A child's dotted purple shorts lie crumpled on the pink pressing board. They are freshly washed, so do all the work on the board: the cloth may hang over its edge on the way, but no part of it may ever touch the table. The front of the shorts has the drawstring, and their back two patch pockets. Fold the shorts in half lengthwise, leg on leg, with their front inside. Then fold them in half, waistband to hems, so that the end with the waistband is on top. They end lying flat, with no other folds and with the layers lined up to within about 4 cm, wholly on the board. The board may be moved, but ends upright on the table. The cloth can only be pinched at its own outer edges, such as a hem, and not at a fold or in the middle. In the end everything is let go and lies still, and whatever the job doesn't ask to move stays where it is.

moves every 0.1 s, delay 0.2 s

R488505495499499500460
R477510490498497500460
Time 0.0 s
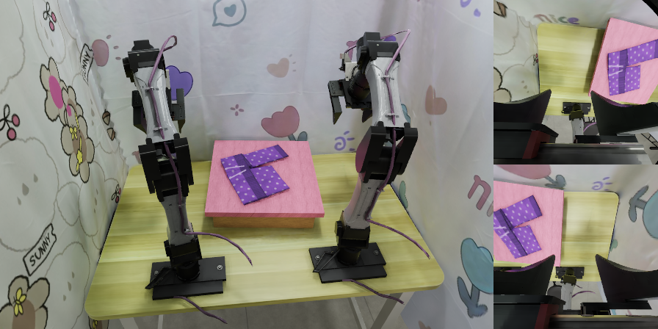C542 R575641450496587549600499509087 L441639438496587549599498511087

R461514482499496500477
R453513478501497500500
R449515475502498500500
R450517476502500500500
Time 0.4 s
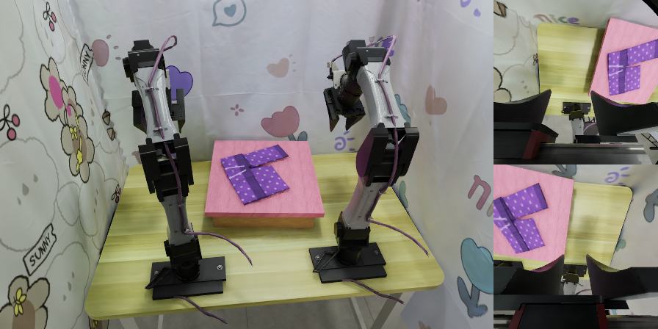C542 R565647446492590544599501517047 L441639438496587549599498511087

R452521478502502500500
R453523479502503500500
R454524480503503500500
R455525480504503500500
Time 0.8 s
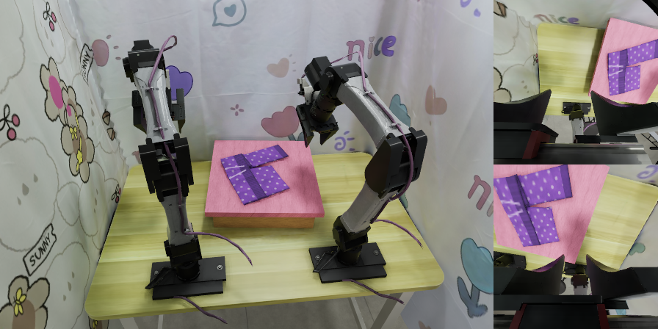C542 R546655438488590541596500527046 L441639438496587549599498511087

R455526481505503501500
R456527482506503501500
R456529483506502502500
R455532484505502501500
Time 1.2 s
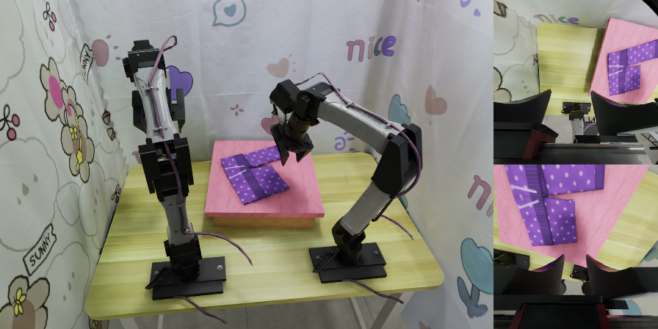C542 R529666430487590541594499533046 L441639438496587549599498511087

R464528488504502500500
R471522491504503501500
R484510498505504501500
R493503502504504501500
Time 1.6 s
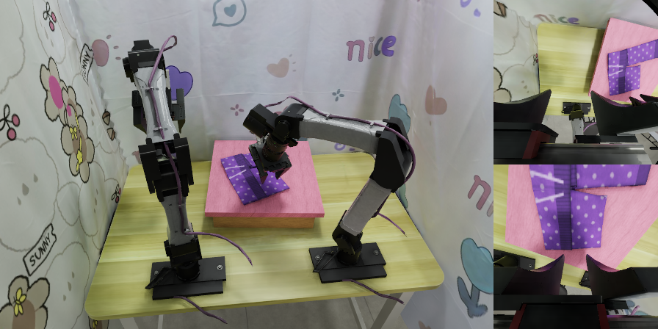C542 R514677423484589542593498538046 L441639438496587549599498511087

R498499505504504501500
R498499505503503501500
R498498504503503501500
R498498504503502501500
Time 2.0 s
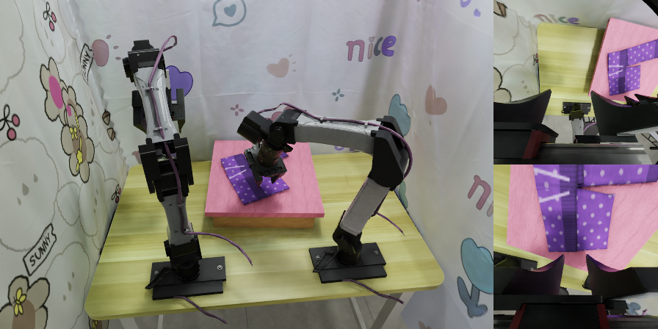C542 R512679422485589544593498536046 L441639438496587549599498511087

R498499503503502501500
R499499502
hold
hold
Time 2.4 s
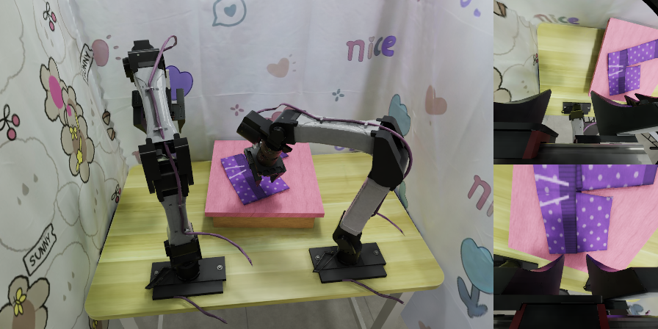C542 R511679423485588546594498535046 L441639438496587549599498511087

hold
hold
R497506504
R495511509
R496513509
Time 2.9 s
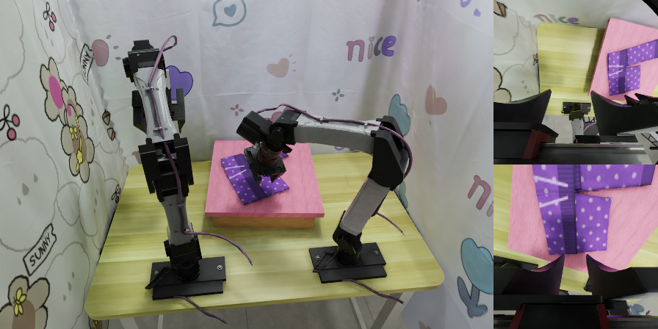C542 R511679424485587547594498534046 L441639438496587549599498511087

R498515508498498498500
R500514507498498498500
R500512506498498498500
R500511504498498498500
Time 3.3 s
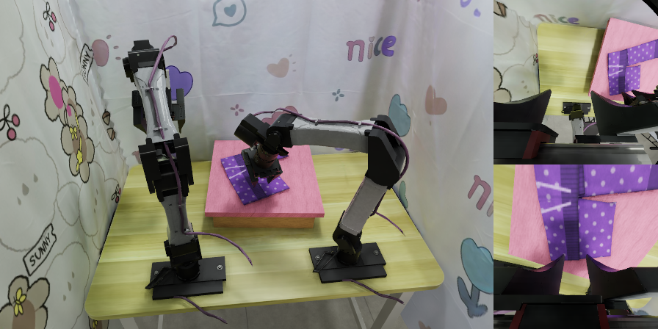C542 R509682426484586548594499534046 L441639438496587549599498511087

R500510503
R500510502
R501511502
R501510501
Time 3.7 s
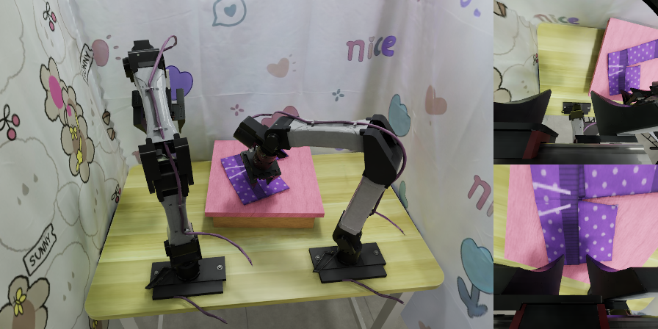C542 R508685427485586548594498534046 L441639438496587549599498511087

R502507501
R501505501
R501503501
R501504500
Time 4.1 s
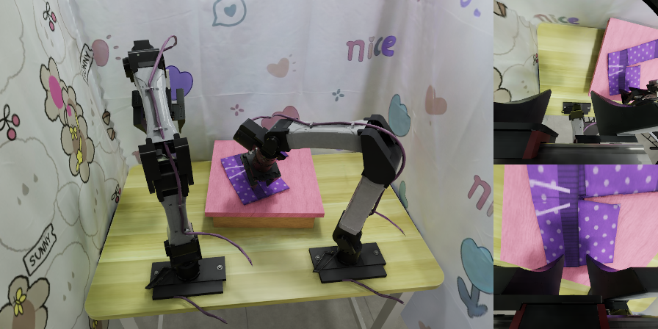C542 R508687428485586548594497534046 L441639438496587549599498511087

R501504500
R501503500
R500502500498499500460
R500501500499499500460
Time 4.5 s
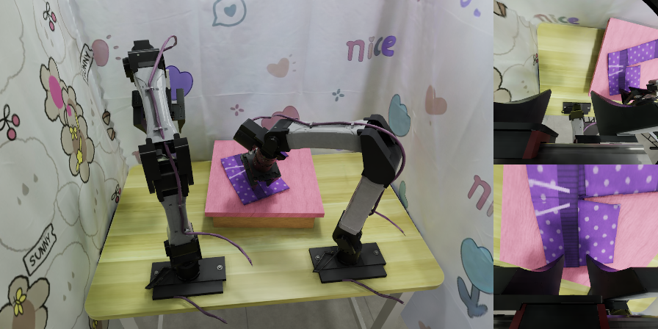C542 R508687428485587548594497534046 L441639438496587549599498511087

R500501500499499500473
R500501500500499500489
R500500500500500500489
R500500500500500500489
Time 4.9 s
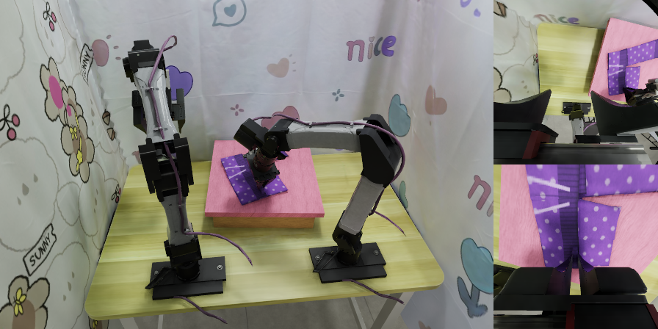C542 R508688428485587546593498535012 L441639438496587549599498511087

hold
hold
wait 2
R502487505505497505490
R503473509509493510490
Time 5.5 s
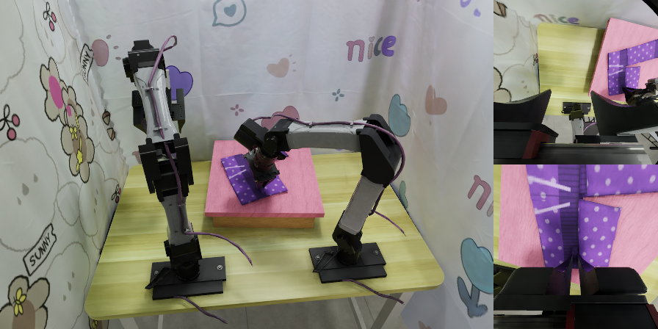C542 R508688428484587546593498536012 L441639438496587549599498511087

R508452516517485515490
R510437521523479518490
R514436524527472513490
R515442524529467505490
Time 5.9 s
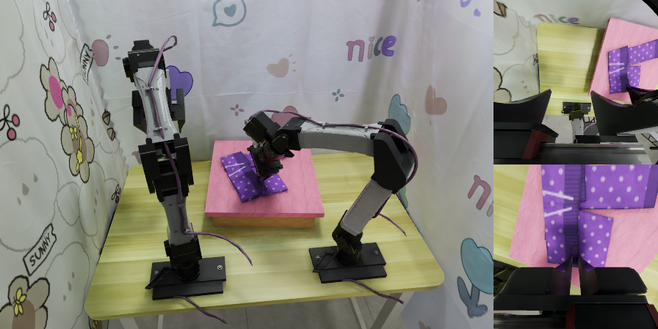C542 R509679432470579554591505542012 L441639438496587549599498511087

R514449522530463498490
R511451520532461494490
R507450517533461488490
R502444514536461485490
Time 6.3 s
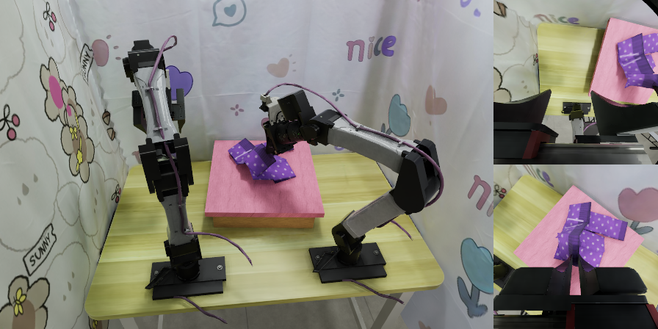C542 R516661444449557564577497564012 L441639438496587549599498511087

R500436514539463483490
R501437515540465481490
R502440515540467480490 L507498501504505505469
R503440515540467480490 L513496501508510510469
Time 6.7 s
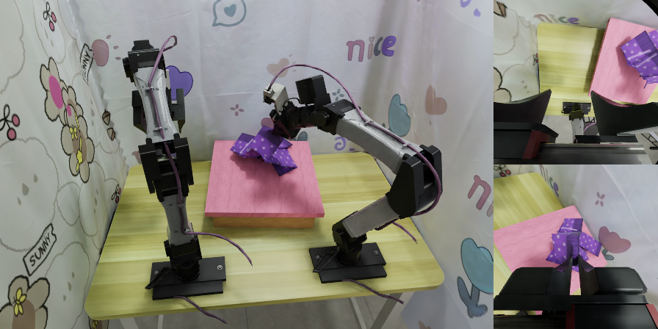C542 R520649451436548560548464580012 L441639438496587549599498511087

R503435513540471478490 L523491500515517518482
R501430512540474477490 L528483497520521524500
R501423511540481476490 L530480494523523527500
R503418511540488474490 L528482495524521528500
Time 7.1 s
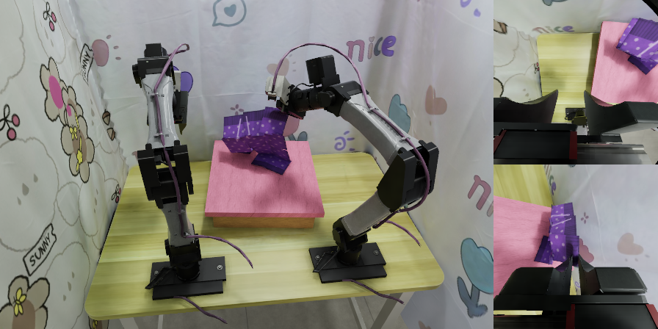C542 R524634458430545556514431571012 L447639440496581558600507498056

R505416510541494473490 L527486496526519527500
R507416511541499472490 L526487496527517526500
R510417512540502471490 L527485496529514524500
R513418513539503471490 L528484496531512522500
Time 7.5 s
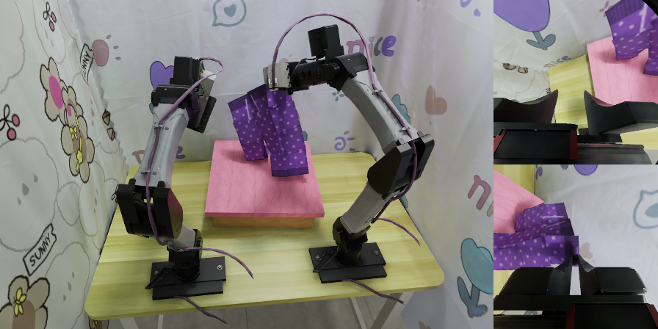C542 R524611463433542562483411543012 L460635440499556583591534478056

R513430510534504475490 L531484496533510518500
R512443506528503479490 L533485496533508515500
R509463501519503486490 L526488496527504511500
R507477498512502492490 L518494497520501510500
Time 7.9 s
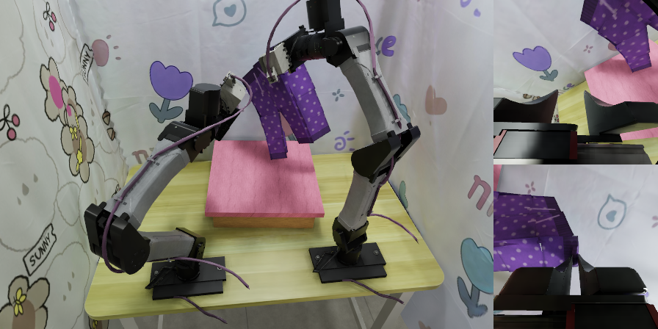C542 R526588468444536575458410512012 L476629441513518598581555479056

R505486495507501496490 L505498498511498508500
R504487494505501499490 L498500497505498507500
R503488493504500500490 L495497497503498504500
R503488493503500501490 L497495496503499501500
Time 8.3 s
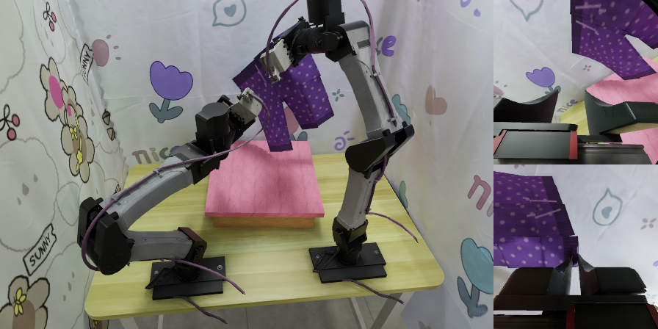C542 R527584470449534579449414504012 L484628441518497598576564488056

R502490494 L498495496
R501494496 L498496497
L498497498
R499503501 L499498499
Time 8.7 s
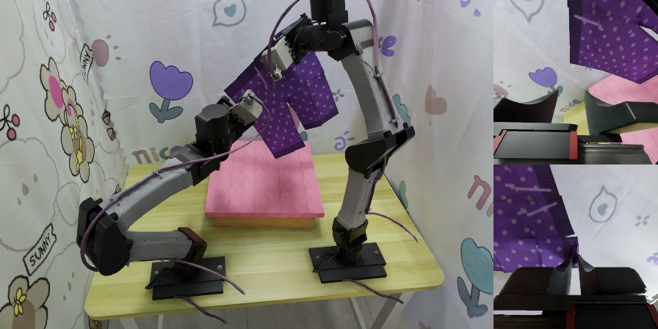C542 R528580468449530580450414501012 L483627440517496599575565490056

R500502501
hold
hold
hold
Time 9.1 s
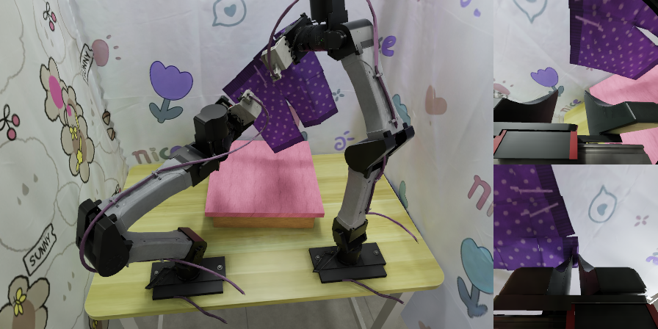C542 R528580468449531580449414501012 L483627440516495599575565491056

hold
hold
hold
hold
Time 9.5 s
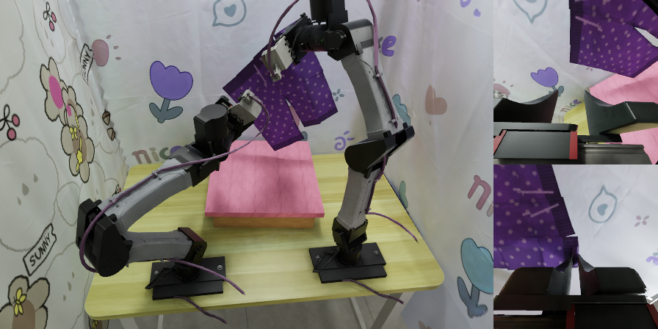C542 R528580468449531580449414501012 L483627440516495599575565491056

hold
hold
hold
hold
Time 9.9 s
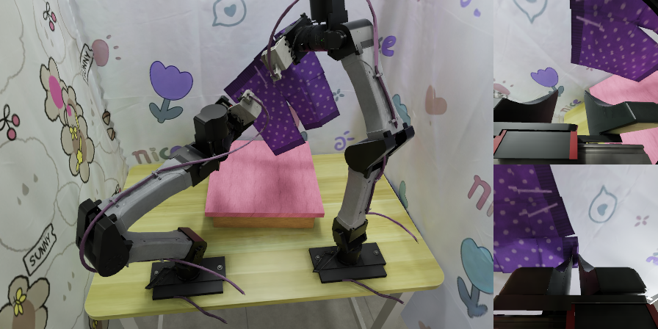C542 R528580468449531580449414501012 L483627440516495599575565491056

hold
hold
hold
hold
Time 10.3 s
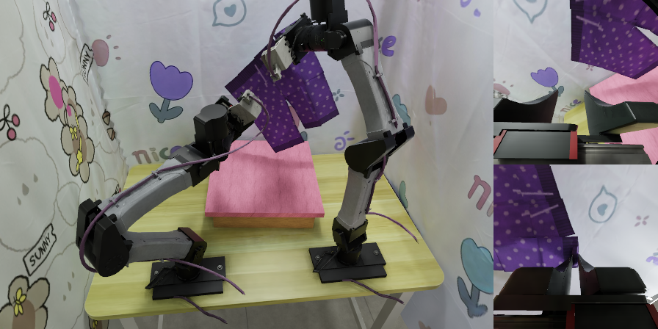C542 R528580468449531580449414501012 L483627440516495599575565491056

hold
hold
hold
hold
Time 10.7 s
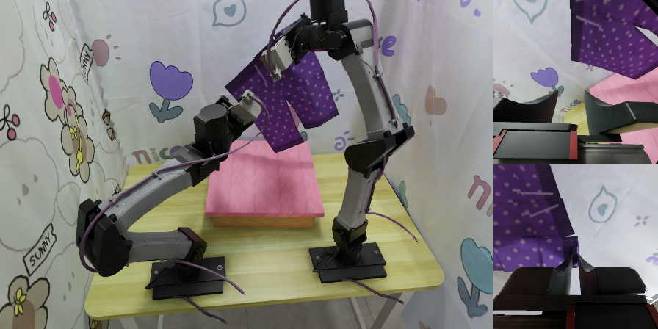C542 R528580468449531580449414501012 L483627440516495599575565491056

hold
hold
hold
hold
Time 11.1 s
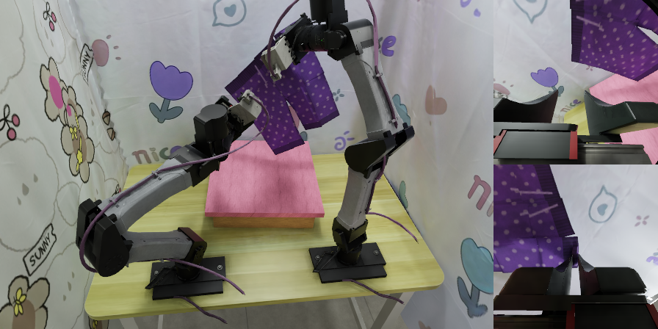C542 R528580468449531580449414501012 L483627440516495599575565491056

hold
hold
hold
hold
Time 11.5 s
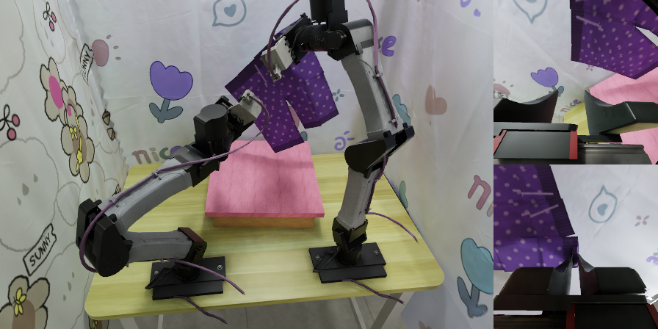C542 R528580468449531580449414501012 L483627440516495599575565491056

hold
hold
hold
hold
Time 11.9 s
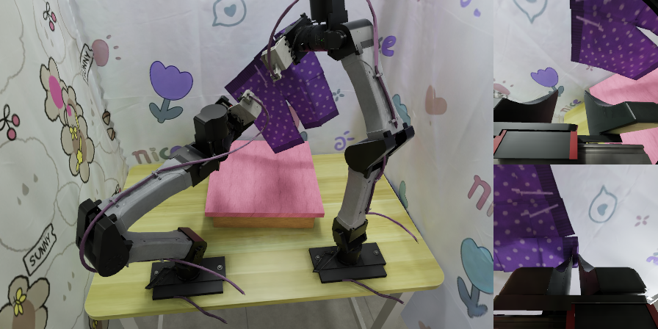C542 R528580468449531580449414501012 L483627440516495599575565491056

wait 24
L500500513503506500490
L499500526507512501490
L501503544511522502494
L509506555513532504500
L518513561513540507500
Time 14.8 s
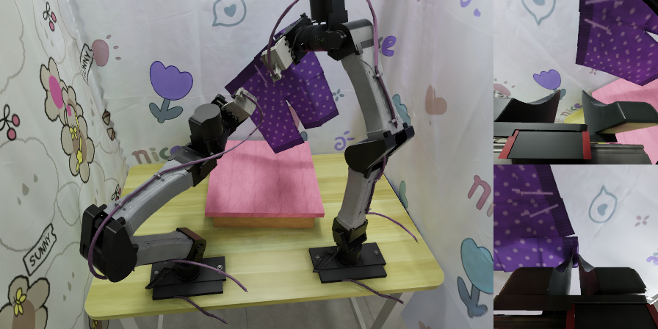C542 R528580468449531580449414501012 L479624445517486598578563496046

L525520561511545508500
L526522547506542507500
L524521533502536506500
L519506514501525503500
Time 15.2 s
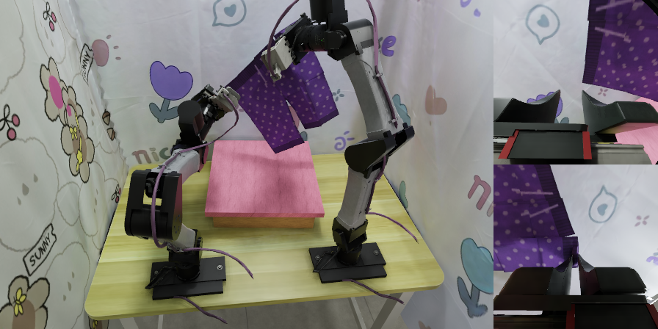C542 R528580468449531580449414501012 L477624469542466584573567491046

L512494504500515501500
L506490499500508500500
L500488501501504500500
L497490502
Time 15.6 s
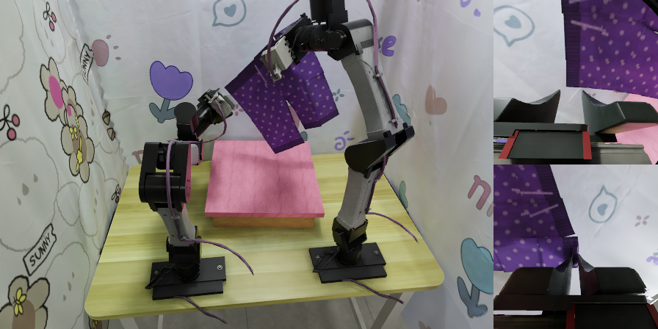C542 R528580468449531580449414501012 L483630474562468572567570473046

L496490503
L496493503
L497497503
L498500503
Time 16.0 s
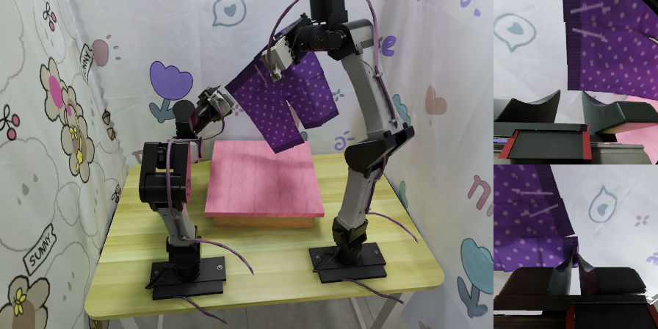C542 R528580468449531580449414501012 L483628474564467569566570473046

L499502502
L499502501
hold
hold
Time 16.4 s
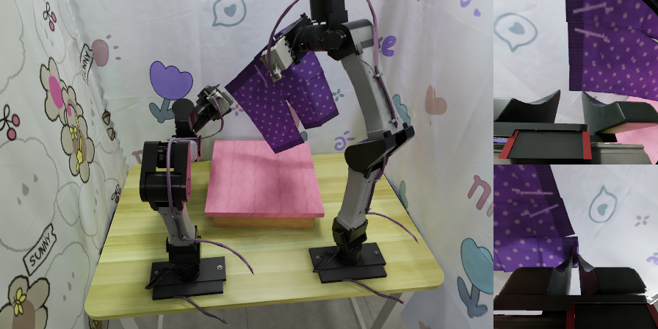C542 R528580468449531580449414501012 L483627474564467569566570472046

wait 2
L507494503502499500500
L514488506504497501500
L516484509504497501500
L517484509504497501500
L510489509503497501500
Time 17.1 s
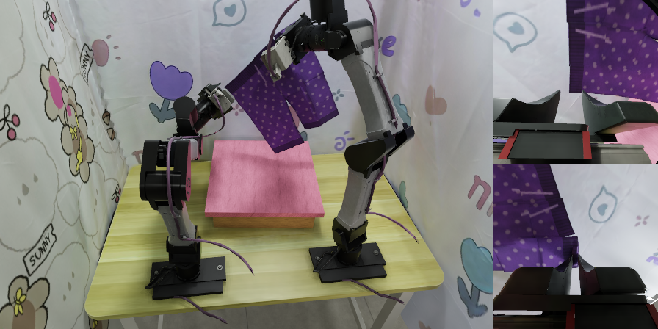C542 R528580468449531580449414501012 L484626475564467570566570472046

L506494509503497500500
L504497507502498500500
L505498506
L505495502503499501500
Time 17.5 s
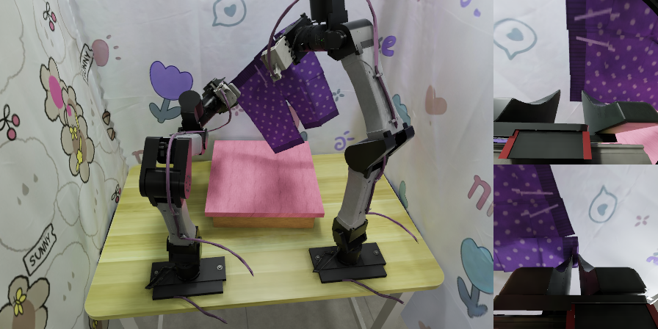C542 R528580468449531580449414501012 L487624478563466570566570474046

L505494501503499501500
L505495500503499501500
L505495500503499501500
L505497500502499501460
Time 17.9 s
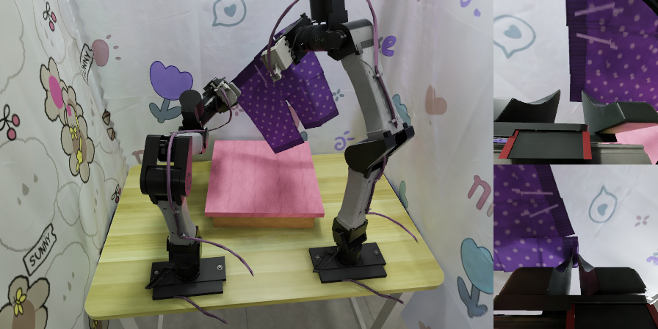C542 R528580468449531580449414501012 L487624480563466570567570474046

L505497499502499501460
L503497500502499500473
L501498500501499500489
L500499500501499500489
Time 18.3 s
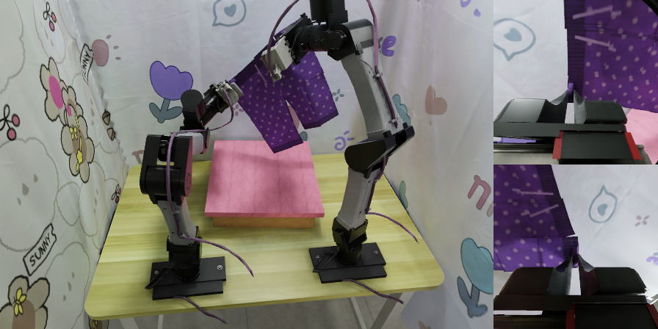C542 R528580468449531580449414501012 L488623479563466570566571475011

L500499499501500500489
L501499499
hold
hold
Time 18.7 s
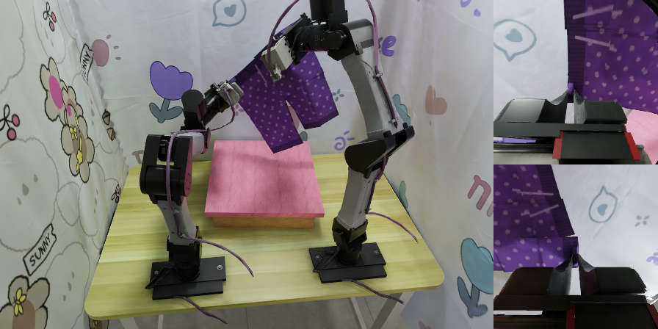C542 R528580468449531580449414501012 L488623480562465571566571476011

hold
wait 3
R504503497497501504490 L498494493497499507490
R509506494493503507490 L495487485494497513490
R516509489489505514490 L491466469494495523490
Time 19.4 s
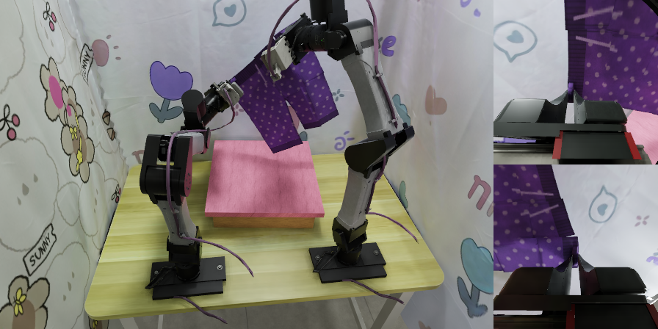C542 R528581468449531580449414502012 L488624480562467571566571475011

R522509485486506519490 L487441456499495530490
R523510478485506521490 L488434449504496532490
R519513473485506521490 L490440449506497532490
R513521467485505519490 L493459450504496530490
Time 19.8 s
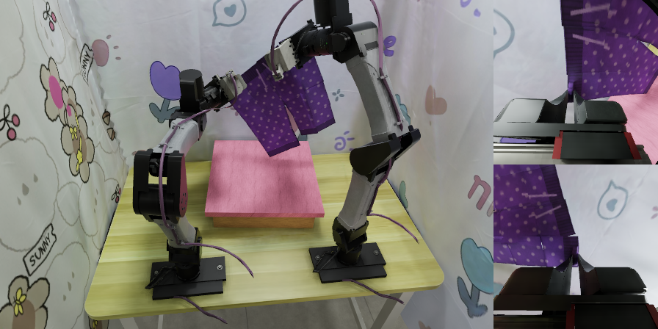C542 R533586465450535579460410515012 L486621472563500578550576459012

R510524465486505517490 L497470451503496527490
R508524463488505516490 L497474449503495525490
R507522463489505516490 L494474448502494524490
R509523463489506515490 L492475448501493523490
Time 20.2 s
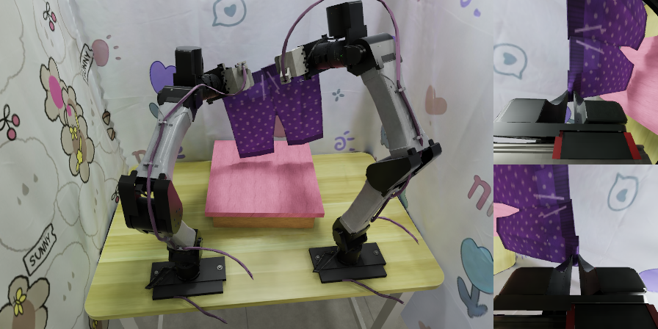C542 R538594454448538576476408530012 L486611454560523576526585454012

R510522465489507514490 L490477449501492521490
R507518462490506511490 L488485451500491515490
R506515459490506507490 L485493453499490510490
R507514457491506504490 L482501453497489504490
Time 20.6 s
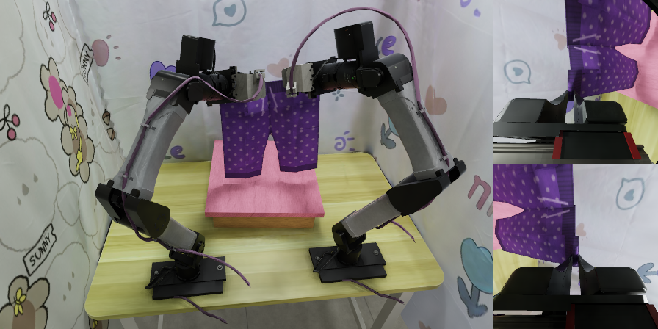C542 R539602439444539573489409541012 L488606434554540574503587450011

R510510459492509503490 L480502452497488500490
R512504471495512503490 L479500461498486496490
R513494484498516506490 L478498474499484494490
R511488499501517509490 L478495491500483493490
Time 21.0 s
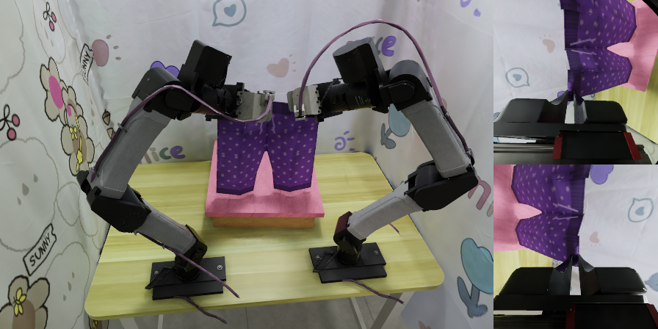C542 R537610419439549562483415550012 L489607415551551569489584447011

R507487506502515510490 L481494501501485492490
R507488508502511508490 L487496504501488494490
R505490506502507505490 L492500502500493497490
R503491504501505504490 L494501501500495498490
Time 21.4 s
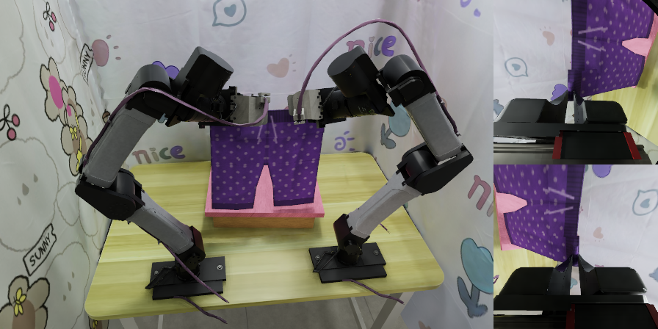C542 R539610416443549566490416553012 L484606410547548574498584446011

R503492503501504503490 L494501501500496499490
R502494502501502502490 L495501500
R500498501 L497501500
hold
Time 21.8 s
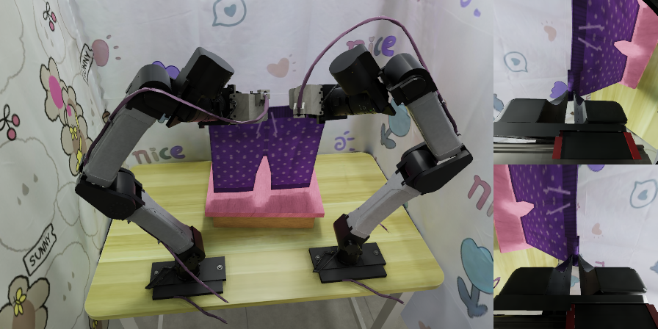C542 R540608417445546569495415553012 L483606411544547576502584446011

hold
hold
hold
hold
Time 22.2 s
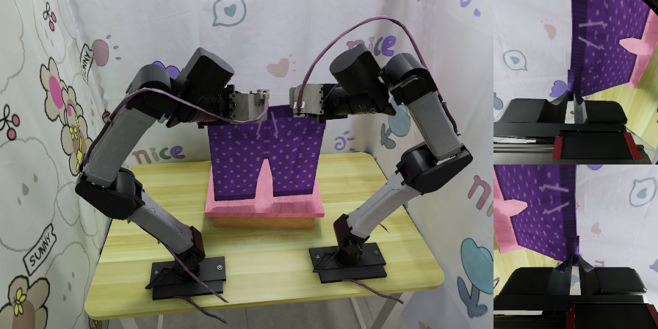C542 R541607417445546570496415552012 L483606411544547577503584446011

hold
hold
hold
hold
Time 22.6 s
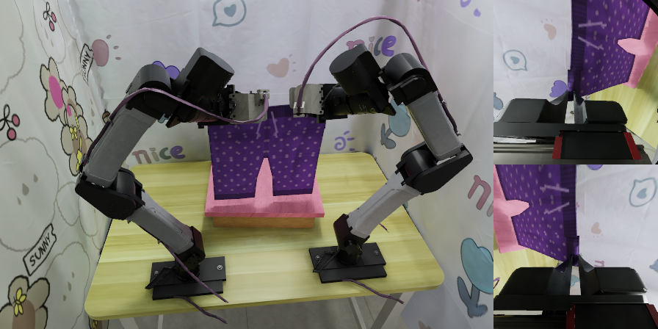C542 R541607417445546570496415552012 L483606411544547577503584446011

hold
hold
hold
hold
